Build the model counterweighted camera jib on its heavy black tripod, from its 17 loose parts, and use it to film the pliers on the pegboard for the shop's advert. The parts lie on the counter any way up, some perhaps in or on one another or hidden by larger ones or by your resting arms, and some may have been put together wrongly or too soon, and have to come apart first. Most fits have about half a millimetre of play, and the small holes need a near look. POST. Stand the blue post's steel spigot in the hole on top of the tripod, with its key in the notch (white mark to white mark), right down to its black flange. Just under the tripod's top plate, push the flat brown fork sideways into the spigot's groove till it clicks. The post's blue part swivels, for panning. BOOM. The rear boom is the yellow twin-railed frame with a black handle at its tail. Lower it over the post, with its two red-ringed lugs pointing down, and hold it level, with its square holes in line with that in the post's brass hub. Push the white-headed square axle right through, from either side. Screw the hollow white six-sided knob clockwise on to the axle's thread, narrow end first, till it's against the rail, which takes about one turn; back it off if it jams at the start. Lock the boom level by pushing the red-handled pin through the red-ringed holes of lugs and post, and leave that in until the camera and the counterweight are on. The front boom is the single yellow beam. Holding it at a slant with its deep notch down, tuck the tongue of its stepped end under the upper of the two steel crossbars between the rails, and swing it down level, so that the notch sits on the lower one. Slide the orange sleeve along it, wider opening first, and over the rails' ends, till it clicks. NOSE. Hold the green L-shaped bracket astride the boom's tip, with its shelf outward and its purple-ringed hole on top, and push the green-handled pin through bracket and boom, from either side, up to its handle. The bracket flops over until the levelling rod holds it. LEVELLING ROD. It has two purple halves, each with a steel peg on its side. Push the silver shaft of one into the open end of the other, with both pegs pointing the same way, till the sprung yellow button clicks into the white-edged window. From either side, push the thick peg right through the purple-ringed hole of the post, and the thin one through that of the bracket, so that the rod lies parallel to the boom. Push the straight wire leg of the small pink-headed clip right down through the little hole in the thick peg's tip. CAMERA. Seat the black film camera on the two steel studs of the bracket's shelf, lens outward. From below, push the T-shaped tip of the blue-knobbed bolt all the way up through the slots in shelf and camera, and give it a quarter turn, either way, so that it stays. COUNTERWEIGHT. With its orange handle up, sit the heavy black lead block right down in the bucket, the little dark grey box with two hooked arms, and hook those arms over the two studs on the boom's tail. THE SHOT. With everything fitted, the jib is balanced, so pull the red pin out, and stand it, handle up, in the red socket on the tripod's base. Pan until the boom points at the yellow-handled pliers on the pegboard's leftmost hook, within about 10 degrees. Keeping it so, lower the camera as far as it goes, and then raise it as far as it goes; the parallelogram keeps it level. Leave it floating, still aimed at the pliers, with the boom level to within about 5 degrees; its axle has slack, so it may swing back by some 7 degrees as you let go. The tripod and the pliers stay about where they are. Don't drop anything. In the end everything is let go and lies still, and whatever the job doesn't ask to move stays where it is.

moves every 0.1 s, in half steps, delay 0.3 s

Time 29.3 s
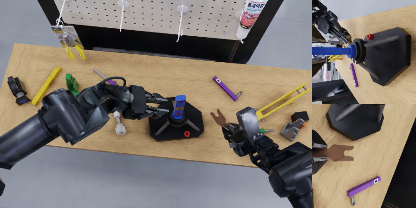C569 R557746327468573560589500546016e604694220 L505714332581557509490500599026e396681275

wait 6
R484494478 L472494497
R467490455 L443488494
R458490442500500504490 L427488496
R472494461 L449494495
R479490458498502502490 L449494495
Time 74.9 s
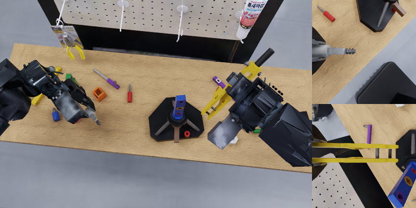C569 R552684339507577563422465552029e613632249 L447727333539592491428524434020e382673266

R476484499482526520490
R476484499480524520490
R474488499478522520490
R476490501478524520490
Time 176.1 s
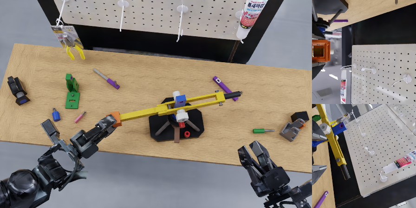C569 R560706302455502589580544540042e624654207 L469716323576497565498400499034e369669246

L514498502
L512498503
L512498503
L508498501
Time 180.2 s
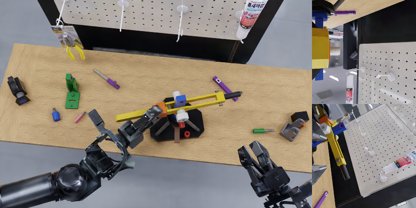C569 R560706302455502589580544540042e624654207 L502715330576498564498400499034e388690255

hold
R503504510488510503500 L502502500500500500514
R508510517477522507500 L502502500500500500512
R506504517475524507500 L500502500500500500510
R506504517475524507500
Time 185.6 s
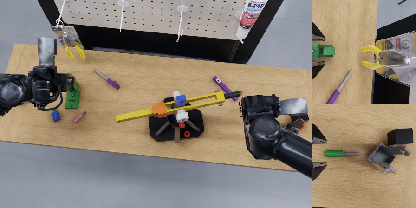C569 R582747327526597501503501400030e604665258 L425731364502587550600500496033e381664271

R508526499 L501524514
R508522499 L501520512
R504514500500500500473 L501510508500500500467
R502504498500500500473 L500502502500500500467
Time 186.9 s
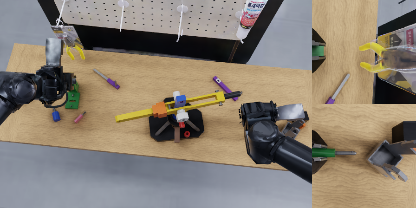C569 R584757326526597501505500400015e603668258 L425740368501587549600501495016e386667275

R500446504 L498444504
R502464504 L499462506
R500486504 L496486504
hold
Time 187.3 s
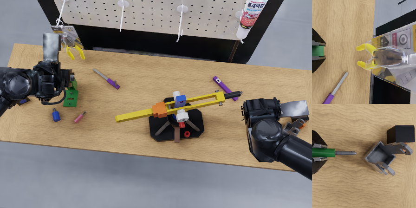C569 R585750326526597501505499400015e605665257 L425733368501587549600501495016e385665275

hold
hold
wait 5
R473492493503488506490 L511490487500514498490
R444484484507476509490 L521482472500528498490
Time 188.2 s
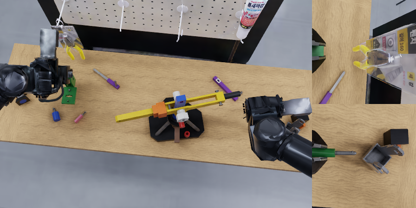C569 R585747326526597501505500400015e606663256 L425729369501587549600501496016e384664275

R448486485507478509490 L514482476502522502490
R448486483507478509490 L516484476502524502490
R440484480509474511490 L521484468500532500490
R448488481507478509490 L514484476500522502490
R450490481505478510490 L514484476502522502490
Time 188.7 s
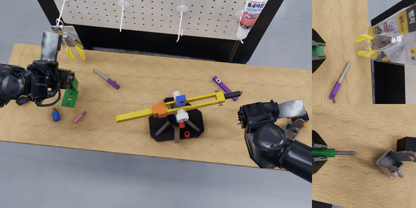C569 R577744324521597508516504401015e608663254 L428727365508587549598500483016e382662273

R440486480507472511490 L523484467502530500490
R450488483507478507490 L513486474500522502490
R450488481507480507490 L516486476500524502490
R437486477507474511490 L521482470500530500490
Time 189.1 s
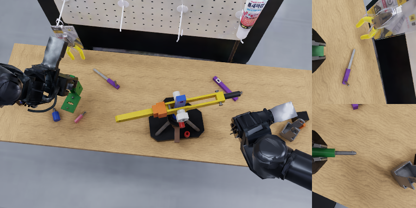C569 R565741320511598517534513407015e611662250 L433724358520586546592500461016e379659271

R450490479505478510490 L516484476502522500490
R452490481507478509490 L514484476502524502490
R439486478509474511490 L521484468500530502490
R450490479505478508490e503512490 L516484476502522500490
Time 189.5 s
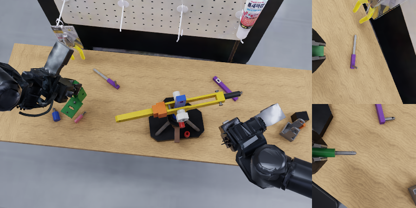C569 R554738317501597524548520415015e612661248 L437721352528586542583500444016e377656269

R452490479505478508490e501514490 L516484476502524500490
R439486478507474511490 L519484468500530502490
R450488481505480510490 L518486476500522502490
R452488483507480509490 L516486476502522500490
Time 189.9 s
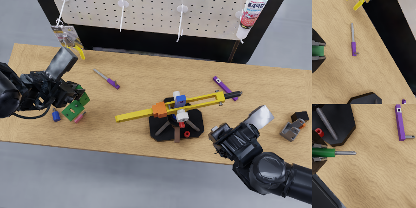C569 R543735313491595529560528425015e613662246 L441718346536586536571500429016e375654267

R439484478509472511490 L519482468502530500490
R452490479505478508490 L515486474502524500490
R452490481505480508490 L518486476502522500490
R437484478509472511490 L519484470500528502490
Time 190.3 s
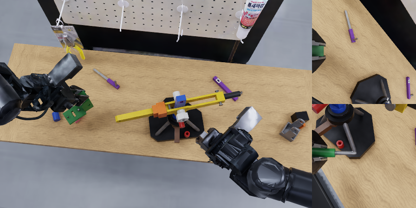C569 R532731310479592532569537438015e613663246 L445715340542586529555501417016e374652265

R450488481507478509490 L516484476500524502490
R452488481505478508490e492514505 L518484478502524500490
R437484477507472509490e489518509 L521484470502530500490e495502492
R450488483507480509490 L515488474502522500490
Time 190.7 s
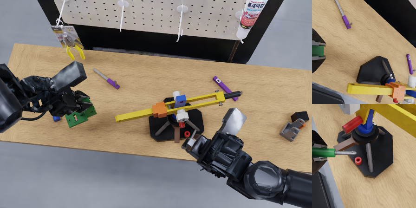C569 R521728306467589532576545452015e612663247 L449712334547586520539501408016e372650264

R450490483507480509490 L517488474500522500490
R437486477507474511490 L521484468500530500490
R452488481505478510490 L518486476502524500490
R454488485507478507490 L520490482502518500490
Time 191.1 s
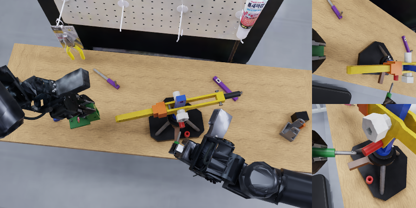C569 R511725303457585531579552468015e611665248 L453709329550586512521502402016e372650263

R442486482509474509490 L530488481500522500490
R450490481505480508490 L529488485500518500490
R456490483505480508490 L532494499502508500490
R450488481507478509490 L535498506
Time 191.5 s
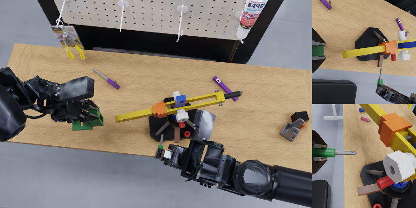C569 R499722299446580527579559485015e608666252 L457706323552586503503502400016e372649264

R454490485507480507490e480516518 L535498506
R473496491502488504490e487514507 L519498504
R477494494502492504490 L506498503
R475494491503490506490 L502498504
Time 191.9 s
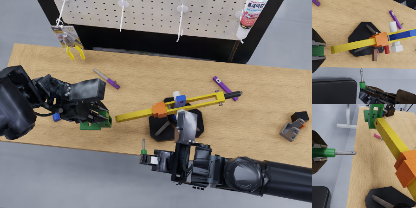C569 R489719295437575521577564501015e605667256 L463705322552586501498502400016e375650267

R475494491503488506490
R481496494502490504490
R483496496502494502490
R485498496502494502490
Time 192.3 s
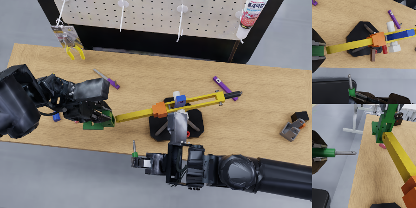C569 R484718293433572518574566508015e602669258 L465705323552586500497502400016e376650269

R485498496502494502490
R485498496502494502490
R485498494500494502490
R494500497
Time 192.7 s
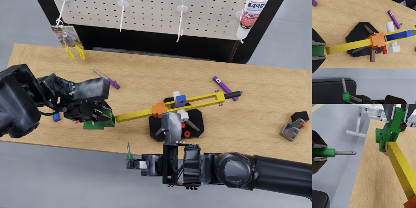C569 R481717292431571516573568513015e600669260 L465705323552586501497502400016e376650269

hold
hold
hold
hold
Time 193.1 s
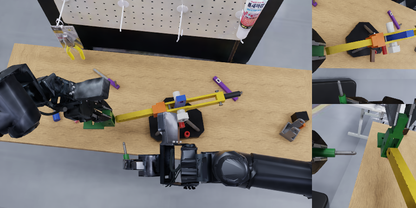C569 R479716291430570515572568515015e599669261 L465705323552586501497502400016e376650269

hold
L504500500
L506500501500498502490
L508498499
L510498497
L508500495500498502490
L505500493500496502490
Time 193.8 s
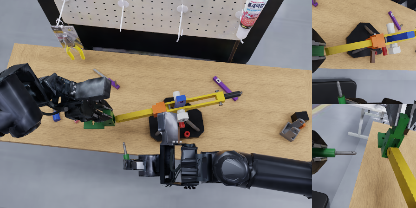C569 R479717291430570514572568515015e599669261 L465705323551586501499502400016e377650270

L510498495500490500490
L508498497500484498490
L510500497500484498490
L510500497500484500490
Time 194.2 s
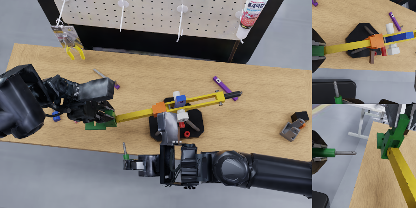C569 R479717291430570514572568515015e599669261 L467705323550587503502503400016e377651271

L512500497500486498490
L514498497500486498490
L512500495500492498490
L510498497
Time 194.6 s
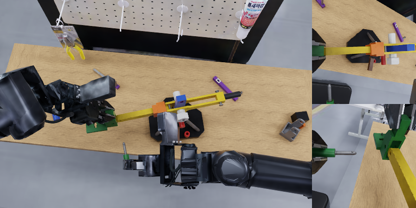C569 R479717291430570514572568515015e599669261 L467705323549587510516502401016e378652272

L508500497
L508500497
L508498497
L508498497
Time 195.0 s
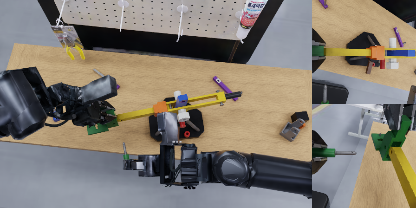C569 R479717291430570514572568515015e599669261 L468705323548587513522502402016e379653272

L508498497
L508498497
L508498497
L508498497
L508498497
L508498497
L508498497
L504496498500514498490
L498494500500524500490
L494496501500518502490
L488498503500518502490
L486496503500524502490
L484498504498518502490
L492500503500506502490
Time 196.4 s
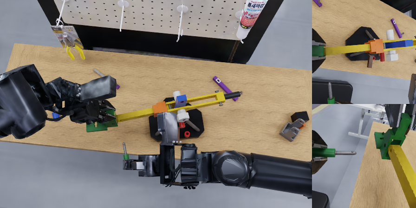C569 R479717291430570514572568515015e599669261 L468704323550587506508502400016e378651272

L496502502
hold
hold
hold
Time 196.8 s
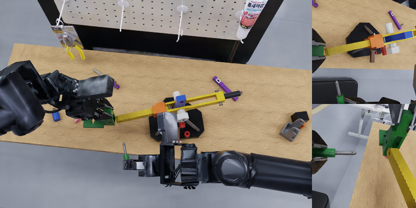C569 R479717291430570514572568515015e599669261 L466703323549587501498502400016e378650271

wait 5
L498504496500500496490
L493510495501498494490
L491512495
L496508496
hold
hold
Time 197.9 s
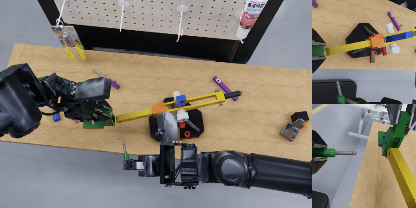C569 R479717291430570514572568515015e599669261 L465704323551586502499503400016e376650270

hold
L504500502
L510500503
L512500501
L510498499
L508498497502498500490
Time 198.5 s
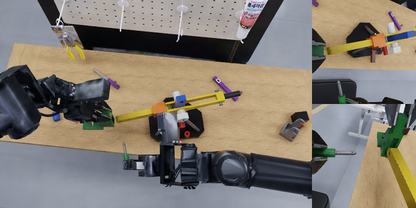C569 R479717291430570514572568515015e599669261 L465705323551586502499503400016e376650269

L508498495502496500490
L509500493500490498490
L510500497498484498490
L510500497498484500490
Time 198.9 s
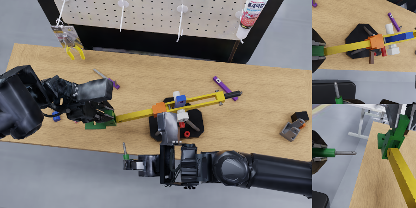C569 R479717291430570514572568515015e599669261 L466705323551586503500504400016e377651270

L510498499500484500490
L510498497500484498490
L510498497500484498490
L508500497498490500490
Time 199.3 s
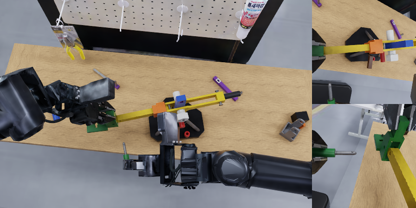C569 R479717291430570514572568515015e599669261 L468705323551586509512503401016e377652271

L506500497
hold
hold
hold
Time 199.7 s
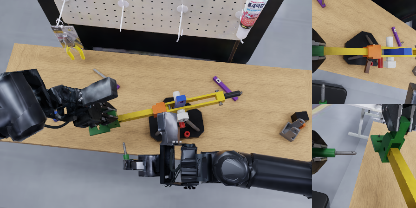C569 R479717291430570514572568515015e599669261 L469705322550586513521503402016e379653272

L500500500
L500500502
L506500503
L512500503
L514498502
L515496504
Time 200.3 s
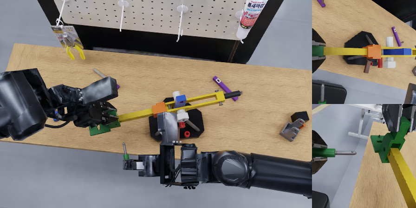C569 R479717291430570514572568515015e599669261 L469705322550586513522502402016e379653272

L508496503
L504498502
hold
hold
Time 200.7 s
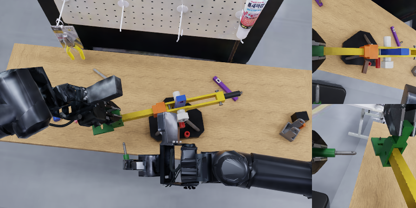C569 R479717291430570514572568515015e599669261 L472705323550586513522502402016e381654274

R496502521
R494502537500498502490
R496500535
R497498530
R495498527
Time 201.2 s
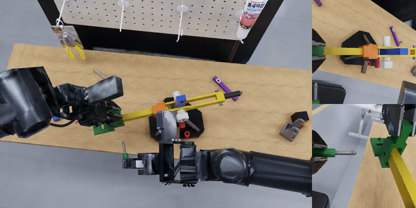C569 R478717293430570513571569516015e598669262 L472705323550586513521502402016e381654274

R497496526
R498496516
R497498512
R498498514
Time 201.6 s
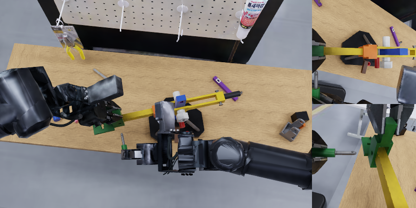C569 R477717299430570513571569516015e596668265 L472705323550586513521502402016e381654274

R498498516
R498496518
R498496516
R497498512
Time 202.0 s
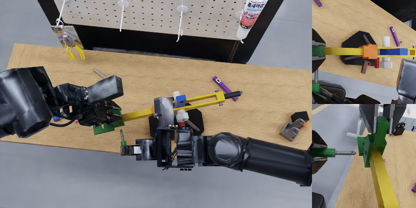C569 R477717302430570513571569516015e595668266 L472705323550586513521502402016e381654274

R499498506
hold
hold
hold
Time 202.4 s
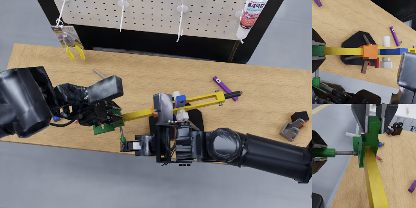C569 R476717304430570514571569516015e594667267 L472705323550586513521502402016e381654274

R500496500500498500490
hold
R499498506
R499498508
R499498510
R497500510
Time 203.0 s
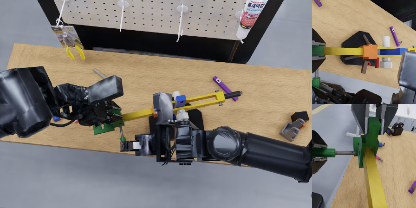C569 R476717304429570513571569517015e593667267 L472705323550586513521502402016e381654274

R497500508
R499498508
R499498508
R499498508
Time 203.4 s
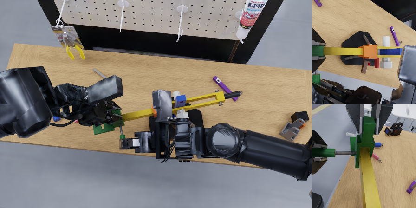C569 R476717306429570513571569517015e592667268 L472705323550586513521502402016e381654274

R497500508
R497500510
R499498508
R500498504 L502498496
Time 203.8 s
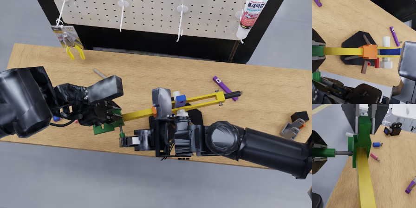C569 R475717307429570513571569517015e592667269 L472705323550586513522503402016e381654274

L502500496
L502500496
L502500496
L502500496
L502500496
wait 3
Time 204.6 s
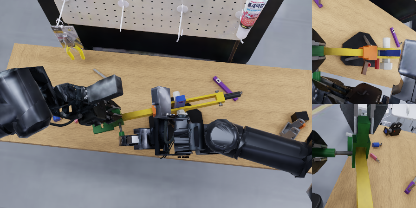C569 R475717308429570513571569517015e591666269 L472705323550586513522503402016e381654274

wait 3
R499500506
R499500510
R497500512
R498500514
R498500514
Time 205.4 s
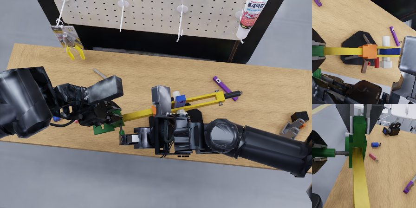C569 R475717309429570513571569517015e591666269 L472705323550586513521502402016e381654274

R498500514
R498500514
R498500514
R498500514
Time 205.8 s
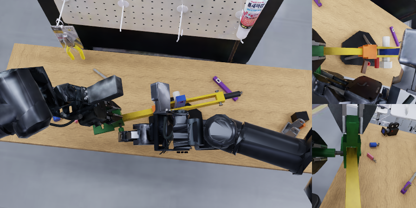C569 R475716311429570513571569517015e590666271 L472705323550586513521503402016e381654274

R498500514
R497500508
hold
hold
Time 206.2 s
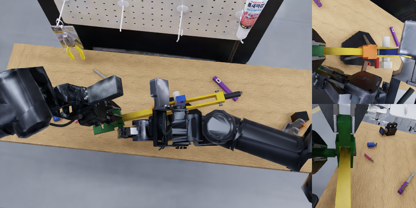C569 R474716314429570513571569517015e588665272 L472705323550586513521503402016e381654274

hold
L500500500500500500514
L500500500500500500513
L502500500500500500511
hold
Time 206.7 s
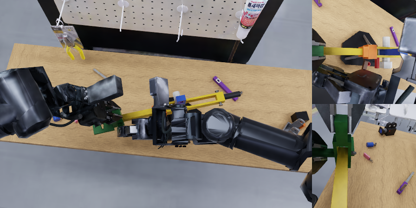C569 R474716314429570513571569517015e588665272 L472705323550586513522503402016e381654274

hold
hold
hold
hold
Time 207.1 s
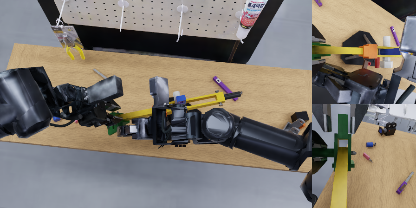C569 R474716315429570513571569517015e588665272 L472705323550586513522502402028e381654274

hold
L494490501
L490482499
L484474498
L484472498
L477462496
L473454495
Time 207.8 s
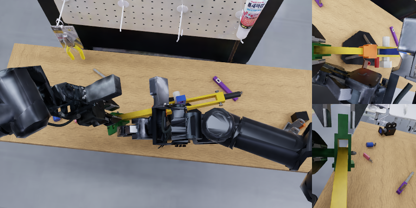C569 R474716315429570513571569517015e588665272 L471703322550586513521502402028e380653274

R500500500500500500514 L482468500
R500500500500500500511 L492488503
R502500500500500500509
hold
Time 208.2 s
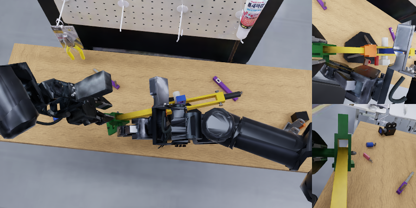C569 R474716315429570513571569517015e588665272 L467696321550586513521502402028e378650272

hold
hold
hold
hold
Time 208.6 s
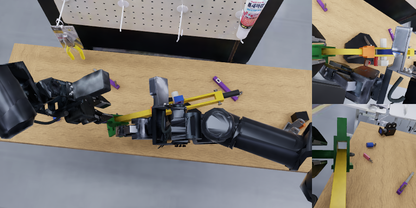C569 R474716315429570513571569517025e588665272 L466695322550586513522502402028e377649271

hold
R510490499
R518482498
R532470499
R540462494 Le496486498
R556474494512498497500 Le496484498
R566490493519496494500 L496498502
R559498492517498494500
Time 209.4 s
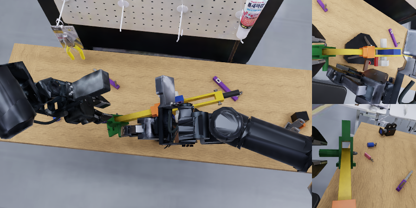C569 R479712314429570513571569516025e592663270 L466695321550586513521502402028e377649271

R557500492519498494500
R563504491523496493500
R565508491523496493500e544506445
R564514495521496494500e538508446
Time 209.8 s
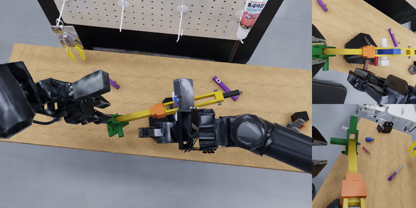C569 R492710312432570520573563526025e602660262 L466695321550586513521503402028e377647271

R565516503521498494500
R567518507521498492500
R562522514521498494500
R559526524519498494500
